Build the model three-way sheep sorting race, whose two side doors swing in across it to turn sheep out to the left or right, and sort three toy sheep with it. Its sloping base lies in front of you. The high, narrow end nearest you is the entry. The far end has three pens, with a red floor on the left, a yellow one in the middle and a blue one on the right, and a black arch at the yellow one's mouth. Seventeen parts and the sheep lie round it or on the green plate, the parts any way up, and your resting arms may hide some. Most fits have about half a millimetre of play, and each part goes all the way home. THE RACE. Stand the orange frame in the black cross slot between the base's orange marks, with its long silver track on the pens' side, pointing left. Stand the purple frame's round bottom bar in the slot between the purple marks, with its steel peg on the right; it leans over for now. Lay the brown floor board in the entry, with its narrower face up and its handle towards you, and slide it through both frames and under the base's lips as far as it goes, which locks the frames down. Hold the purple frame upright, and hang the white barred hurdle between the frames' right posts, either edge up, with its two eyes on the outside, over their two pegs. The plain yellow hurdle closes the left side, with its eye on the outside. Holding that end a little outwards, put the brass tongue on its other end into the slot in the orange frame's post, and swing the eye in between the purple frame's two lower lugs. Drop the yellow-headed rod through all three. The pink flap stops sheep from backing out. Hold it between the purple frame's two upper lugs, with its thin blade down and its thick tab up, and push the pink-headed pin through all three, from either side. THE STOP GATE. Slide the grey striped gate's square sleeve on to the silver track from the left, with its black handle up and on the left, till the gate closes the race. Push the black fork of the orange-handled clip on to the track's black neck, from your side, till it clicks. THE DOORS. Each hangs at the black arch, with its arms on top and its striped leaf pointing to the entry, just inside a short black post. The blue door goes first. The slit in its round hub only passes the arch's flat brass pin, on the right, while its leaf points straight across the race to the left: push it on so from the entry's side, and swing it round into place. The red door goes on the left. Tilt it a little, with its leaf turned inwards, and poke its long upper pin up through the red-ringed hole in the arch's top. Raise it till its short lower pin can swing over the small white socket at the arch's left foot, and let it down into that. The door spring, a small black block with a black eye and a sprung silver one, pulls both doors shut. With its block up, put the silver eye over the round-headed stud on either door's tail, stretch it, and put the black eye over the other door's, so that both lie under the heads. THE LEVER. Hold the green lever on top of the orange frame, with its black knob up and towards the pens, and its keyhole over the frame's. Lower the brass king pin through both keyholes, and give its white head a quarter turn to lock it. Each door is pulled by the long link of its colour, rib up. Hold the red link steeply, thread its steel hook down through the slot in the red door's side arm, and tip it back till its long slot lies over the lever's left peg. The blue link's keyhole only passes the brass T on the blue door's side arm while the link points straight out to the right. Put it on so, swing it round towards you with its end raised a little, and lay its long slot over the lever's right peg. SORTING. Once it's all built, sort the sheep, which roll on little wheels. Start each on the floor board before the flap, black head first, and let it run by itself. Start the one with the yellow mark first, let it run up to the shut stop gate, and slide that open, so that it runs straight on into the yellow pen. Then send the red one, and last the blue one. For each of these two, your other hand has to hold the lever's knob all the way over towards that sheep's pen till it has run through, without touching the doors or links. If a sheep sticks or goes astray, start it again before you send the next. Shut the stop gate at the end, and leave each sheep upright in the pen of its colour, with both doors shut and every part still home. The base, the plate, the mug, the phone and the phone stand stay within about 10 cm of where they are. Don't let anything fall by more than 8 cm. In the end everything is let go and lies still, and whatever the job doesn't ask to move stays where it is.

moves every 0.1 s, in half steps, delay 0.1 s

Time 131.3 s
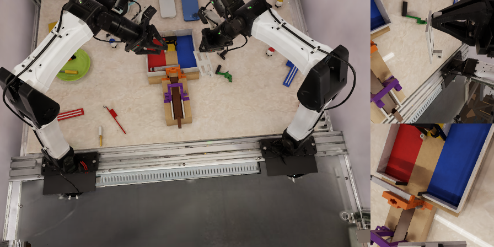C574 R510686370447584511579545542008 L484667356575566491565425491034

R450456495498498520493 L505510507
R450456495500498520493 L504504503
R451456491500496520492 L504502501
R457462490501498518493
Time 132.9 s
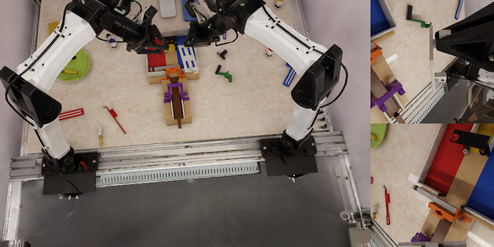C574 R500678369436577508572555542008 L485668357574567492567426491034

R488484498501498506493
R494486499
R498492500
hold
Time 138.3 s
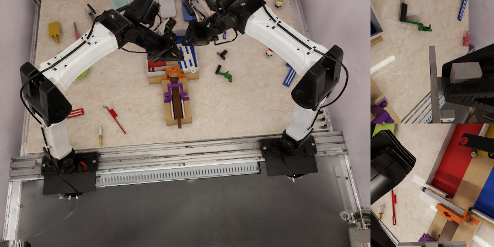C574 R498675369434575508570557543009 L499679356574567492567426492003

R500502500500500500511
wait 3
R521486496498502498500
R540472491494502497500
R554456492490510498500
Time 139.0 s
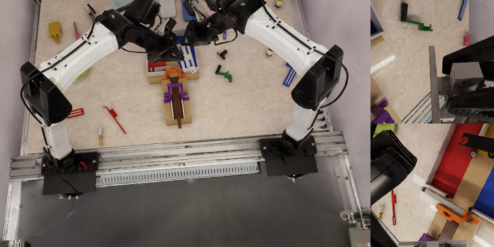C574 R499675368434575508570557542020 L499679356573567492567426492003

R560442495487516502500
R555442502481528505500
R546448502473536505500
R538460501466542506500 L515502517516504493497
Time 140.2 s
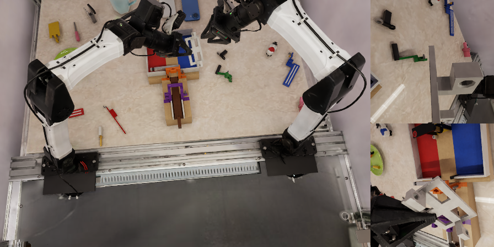C574 R516668368439579510577561481039 L506683365581558505554428457004

R533468498464550510500 L543502543573514481497
R531470496464550508500 L539496540571512480497
R531474496462550507500 L536494537571512480497
R531478496462550507500 L535492533569510480497
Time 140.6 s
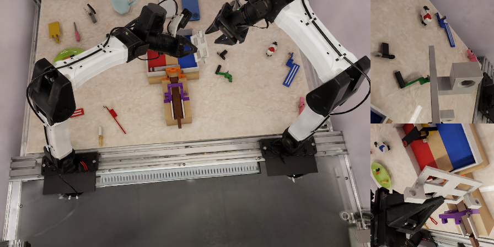C574 R520666367440579511569558456040 L511686369586550514546439435004

R533476496462552507500 L533490530571508480497
R533474496464552508500 L530488526570506482497
R534474494464552508500 L528484524570506482497
R533474496466548508500 L525478521570504482497
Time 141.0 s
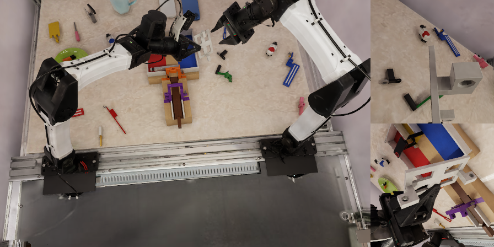C574 R524665367441580511558551436040 L514687371589541521540454421004

R533476498470544507500 L521476518569504480497
R525480498477532506500 L516476515569502480497
R514480499485522505500 L514474511569500480497
R509482498491514504500 L509470508570498482497
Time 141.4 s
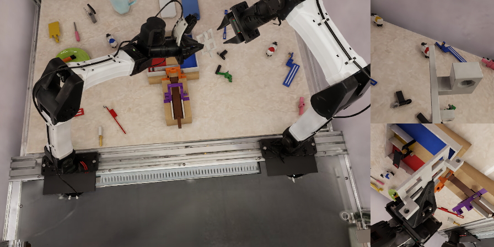C574 R528664367442581512545544422040 L516686373592529527534474410004

R504480499495510505500 L508466503571498480497
R504480499497506504500 L502462500571496480497
R504482501497506504500 L498460498569494480497
R504484501497504504500 L493462493569492480497
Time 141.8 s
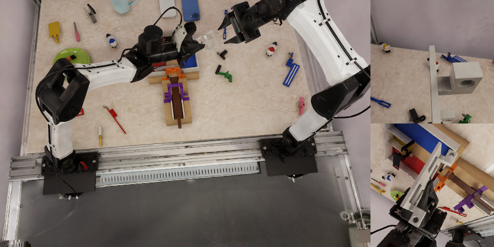C574 R528663367442581513542542420040 L516685372594516531532497405004

R502492500 L492458490569492480497
L488456486567490480497
L486458487561490481497
L484460487552490483497
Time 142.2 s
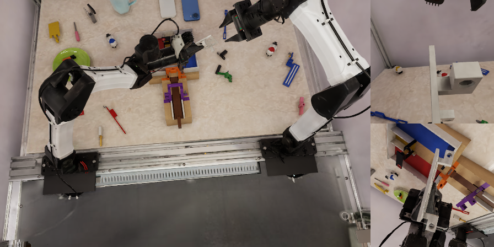C574 R529661367442580513540542418040 L516683371594502534533520408004

L486466487543490486497
L484476487535490488497
L484486485530490489497
L486494485526492491497
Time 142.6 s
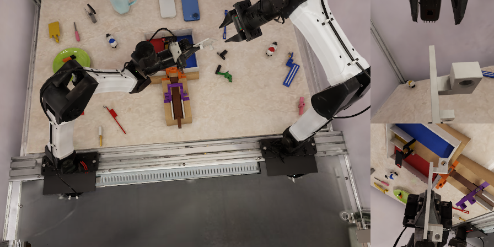C574 R529661366441580512540542418040 L514680369593492535536534413004

L489494492520492491497
L493490495514494492497
L492488499509494494497
L494488497507494493497
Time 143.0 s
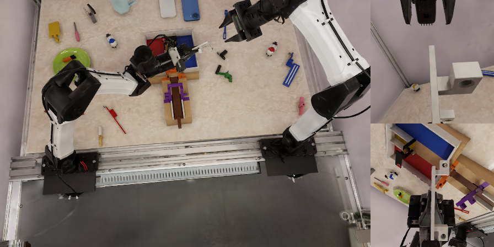C574 R529661366441580512540542418040 L513681368593489535537539416004

L494490497507494495497
L494492499507494495497
L494492499505496495497
L496492499505496497497
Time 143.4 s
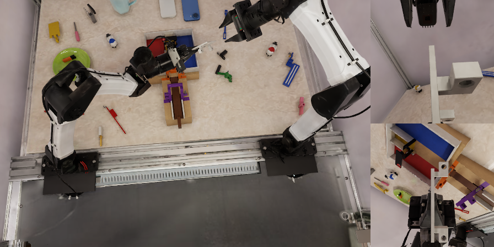C574 R529661366441580512540542418040 L513680367592487536539541417004

L496496501
hold
hold
hold
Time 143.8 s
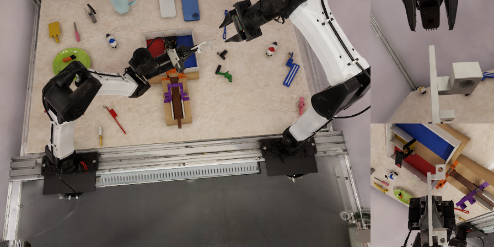C574 R529661366441580512540542418040 L512679367591485538540542419004

hold
R480516507502500500500
R463528512504498503500
R463530512
R463542512
R465548512
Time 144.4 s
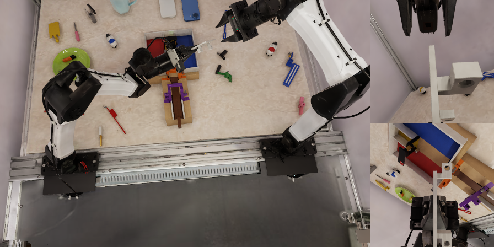C574 R526662367440579514540545420040 L512679367591485538540542419004

R473546513
R473550511496504497500
R475548512497504495500
R480546509497504495500
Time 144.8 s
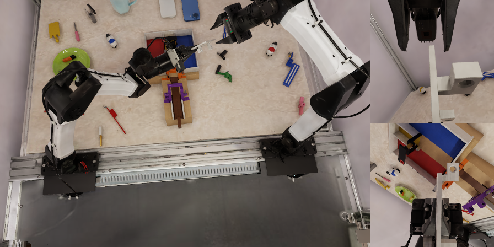C574 R522665368439578514540546420040 L512679367591485538540542419004

R480544507497504495500
R484544507495504495500
R484544507495504495500
R485544505495502495500
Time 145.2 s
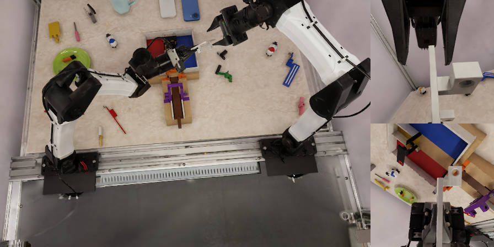C574 R520668368438577514540546420040 L512679367591485538540542419004

R486546501495502493500
R488544500495502493500
R492538501495502493500
R493534503495504495500
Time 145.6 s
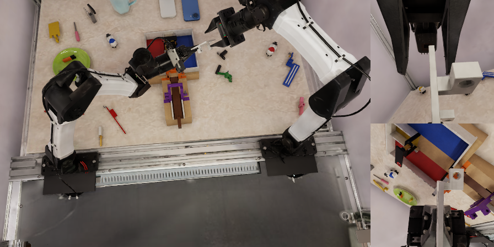C574 R518670368439578513540545420040 L513680367591485538540541418004

R495532503495504495500
R495532503495504495500
R498532502495502493500
R498528502495502495500
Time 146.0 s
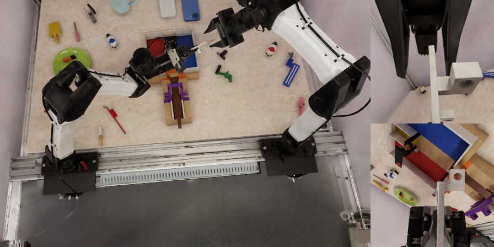C574 R518671369439578513540545420040 L513680367591486538540541418004

R498518500
R500506500
hold
R500496500
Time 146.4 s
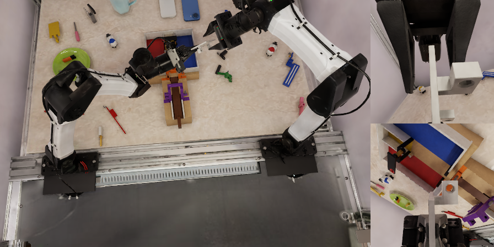C574 R518675369440579512540542419040 L513680367591486538540541418004

R500496500
R500496498
R500496498
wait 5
R500496500500500500460
R500496500500500500460
R500496500500500500476
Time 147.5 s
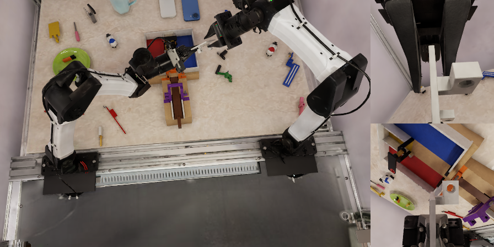C574 R518675369440579512540542419014 L513680368591486538540541418004

hold
hold
hold
hold
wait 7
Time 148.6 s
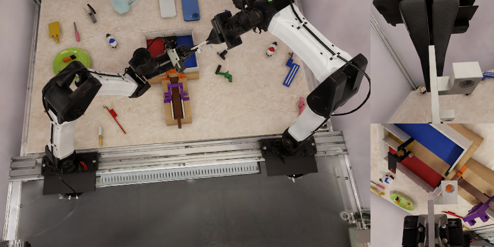C574 R518674369441580512540542419004 L512680368591485538541542419004

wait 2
L502502500498500500514
L502502500498500500512
L502502500498500500510
R500504500 L500500500
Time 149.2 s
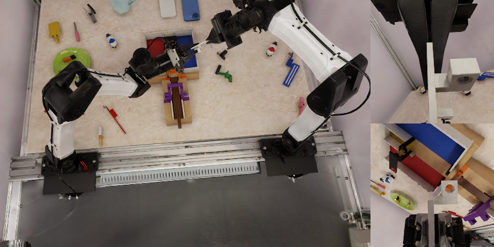C574 R518674369441579513540543419004 L512680368591485538540542419015

R500506498
R500506498
R500506498 L478502488500502498500
R500506498 L453504477498504498500
R499522494508490487497 L435514468492510501500
R493536493518478479497 L428506460488516500500
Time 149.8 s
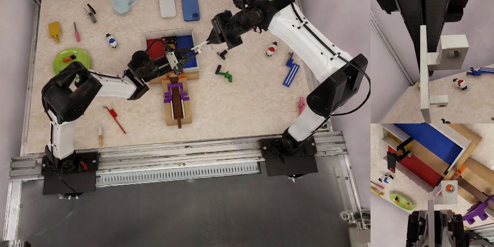C574 R518674368441580512540542419004 L510684365592489538539540417015

R490546490524470470497 L420490469480518496500
R487556483525462462497 L414484472474520497500
R492548488518470469497 L437478478479518494500
R498544489520468467497 L438486472474520497514
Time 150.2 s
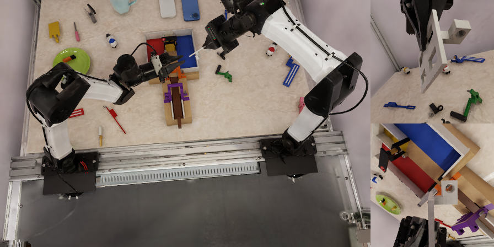C574 R515680366449585512557543430004 L496688361594496533533528410015

R500538488523466466497 L439502466465522500514
R497536485525460462497 L427524456457524504510
R493536480526456460497 L419528457453522503500
R498524489520468469497 L444518463465518500500
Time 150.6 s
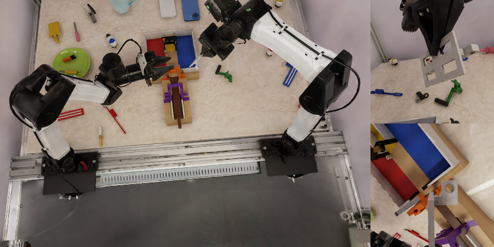C574 R513685363460591512573539445004 L486690357596502526526512404029

R503522492520468471497 L451526458465518500500
R505520495520468471497 L451532454465520500500
R503516494517472475497 L455528459469516500500
R499518492517470473497 L449528458470516498500
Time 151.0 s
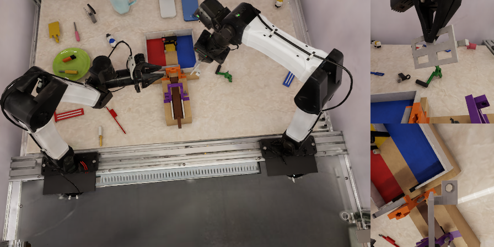C574 R512688361467594513583535457004 L479696353598507520521496402029

R502518490518468471497 L449528454468516496500
R503514494515472472497 L453526455472516497500
R501516492516468470497 L451530454470512497500
R504518491518466471497 L450532452470512497500
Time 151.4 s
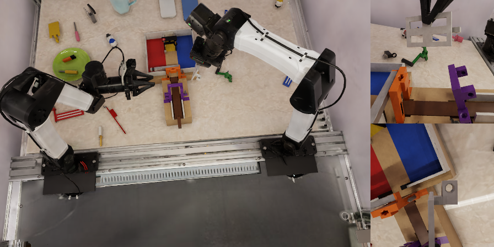C574 R511691359475596515591528470004 L471702347598511515517479404029

R505516493515470472497 L455530455472510497500
R504516489516468470497 L453534449468512496500
R506518491516468468497 L455532447468512496500
R505516493516470470497 L459532448470512497500
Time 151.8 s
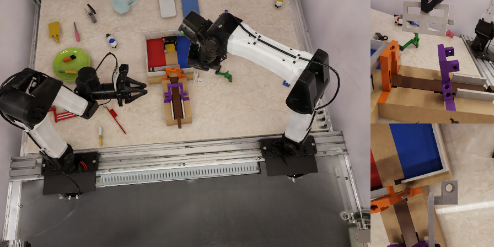C574 R510693357482597517597520485004 L464707341599513511514464408029

R500516490516468470497 L474520463480510498500
R496516489518466471497 L488504479491508496500
R490518490515470472497 L496498489496508497500
R487518492513474476497 L496500491498506498500
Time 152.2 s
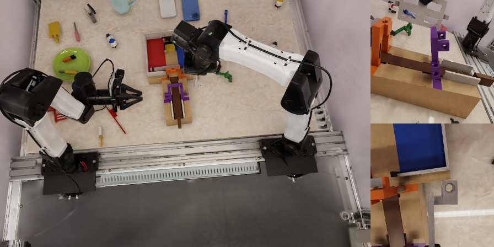C574 R508696354489597521599511500004 L460710337599513507512454412029

R491514496511482482497 L495500493
R496510501509490485497 L495500495
R497508504508494489497 L497502495
R493508505508496491497 L499502496
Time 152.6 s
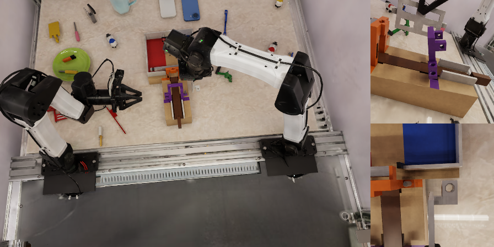C574 R505699352493597523599505509004 L460710336599512505510454412029

R493510503506496491497 L501502496
R491510502505496493497
R493506503505498493497
R499502504507498495497
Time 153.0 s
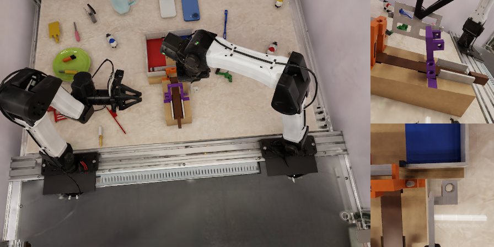C574 R504701352495597522599503510004 L460710336599512504510454412029

R501498504507498495497
R503496505507498495497
R503496505507498495497
R503496505507498495497
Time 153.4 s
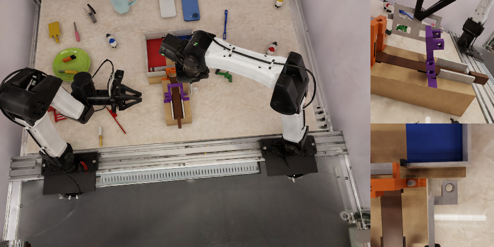C574 R503702351495597522599503510004 L460710336599512504510454412029

R503496505505498495497
R503498505
R501498504
hold
